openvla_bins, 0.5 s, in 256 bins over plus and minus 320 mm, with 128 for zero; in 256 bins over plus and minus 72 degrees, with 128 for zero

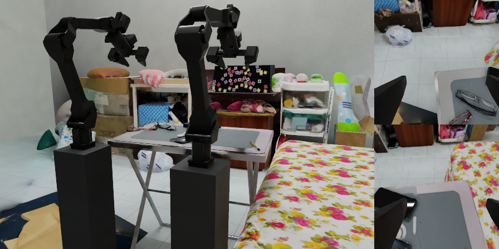R 187 -223 1148, 31 50 81, 91 10 -41, 86. L -231 -270 1334, 33 47 82, 91 7 -41, 86. Camera 294, 0 -98 -20

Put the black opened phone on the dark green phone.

116 144 136 121 128 140 255 128 128 128 128 128 128 255
